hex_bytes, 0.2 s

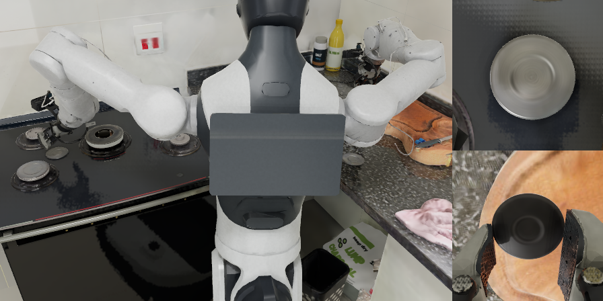R 512 734 1542, -5 94 34, 95 -6 31, 40. L -590 810 1317, -58 70 41, 61 3 80, 87. Camera 856, 0 55 84, 100 0 0

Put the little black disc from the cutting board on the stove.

AA12FF8B889884F578C14800800800800800800449
